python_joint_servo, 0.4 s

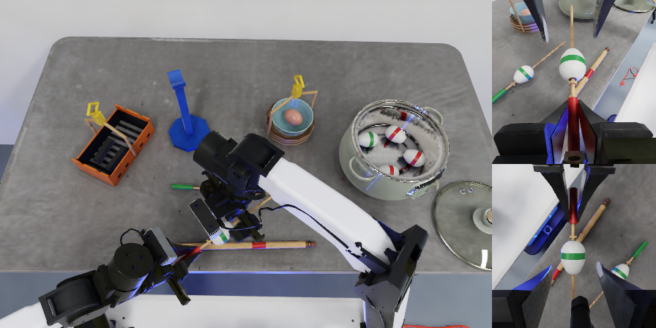R joints 54 111 114 -86 -14 -72, 202 31 184, -16 22 -96, 80 59 1, 57. L joints -57 37 26 -25 -4 -1, 151 96 132, 47 -64 -61, -80 -60 0, 13. Camera -6 -1 852, 45 -1 -89, 1 -100 2
right.servo_j([0.948, 1.937, 1.989, -1.501, -0.248, -1.262])
right.gripper.move(0.057)
left.servo_j([-1.001, 0.649, 0.458, -0.438, -0.065, -0.011])
left.gripper.move(0.013)

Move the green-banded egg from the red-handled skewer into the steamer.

right.servo_j([0.959, 1.913, 1.871, -1.407, -0.250, -1.252])
left.gripper.move(0.000)
